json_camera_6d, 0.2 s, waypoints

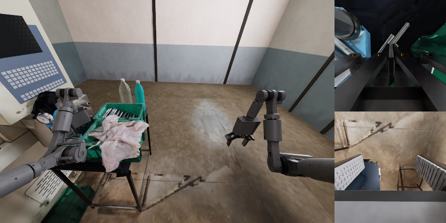R 404 199 673, -2 83 56, 100 1 2, 81. L -532 145 775, -5 72 69, 69 -47 55, 0. Base. Camera 629, 2 -82 -57
{"right": {"position": [0.404, 0.199, 0.673], "rotation": [-0.009, -0.561, 0.828, 1.000, 0.008, 0.016], "gripper": 0.081}, "left": {"position": [-0.532, 0.145, 0.775], "rotation": [-0.724, -0.502, 0.473, 0.687, -0.472, 0.552], "gripper": 0.000}, "base": [0.000, 0.000, 0.000]}

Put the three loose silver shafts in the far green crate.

{"right": {"position": [0.404, 0.198, 0.674], "rotation": [-0.009, -0.562, 0.827, 1.000, 0.007, 0.016], "gripper": 0.081}, "left": {"position": [-0.535, 0.148, 0.774], "rotation": [-0.041, -0.682, 0.731, 0.998, 0.012, 0.067], "gripper": 0.043}, "base": [0.000, 0.000, 0.000]}
